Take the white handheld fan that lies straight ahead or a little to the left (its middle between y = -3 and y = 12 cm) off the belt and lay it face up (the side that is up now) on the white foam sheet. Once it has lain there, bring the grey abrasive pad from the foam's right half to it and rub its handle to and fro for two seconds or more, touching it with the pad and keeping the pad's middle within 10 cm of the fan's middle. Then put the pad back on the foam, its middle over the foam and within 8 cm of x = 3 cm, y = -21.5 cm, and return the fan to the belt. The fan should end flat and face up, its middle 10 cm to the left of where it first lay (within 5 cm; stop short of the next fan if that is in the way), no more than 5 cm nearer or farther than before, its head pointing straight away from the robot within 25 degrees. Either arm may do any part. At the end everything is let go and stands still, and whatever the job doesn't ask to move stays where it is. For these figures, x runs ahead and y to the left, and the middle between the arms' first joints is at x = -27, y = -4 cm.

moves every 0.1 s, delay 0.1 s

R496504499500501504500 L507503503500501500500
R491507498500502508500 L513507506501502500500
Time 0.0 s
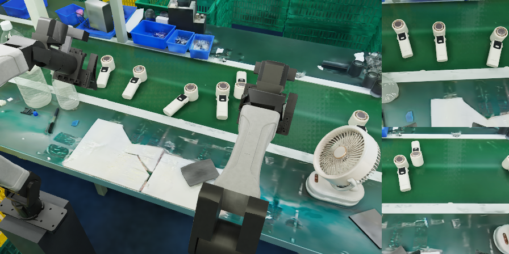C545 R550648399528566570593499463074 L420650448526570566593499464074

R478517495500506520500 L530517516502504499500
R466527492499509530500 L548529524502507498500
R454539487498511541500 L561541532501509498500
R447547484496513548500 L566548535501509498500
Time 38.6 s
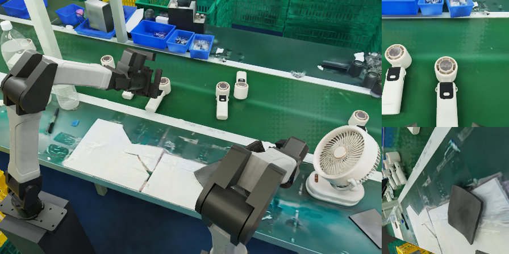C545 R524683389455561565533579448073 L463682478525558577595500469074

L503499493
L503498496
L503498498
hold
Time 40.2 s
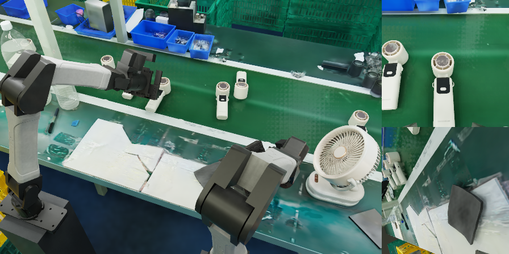C545 R524683389455561565533579448073 L463682476527560576595498467074

hold
hold
hold
hold
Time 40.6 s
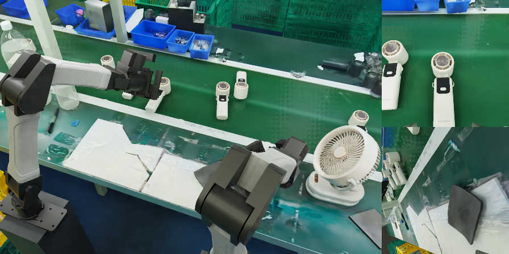C545 R524683389455561565533579448073 L463682476527560576595498467074

done
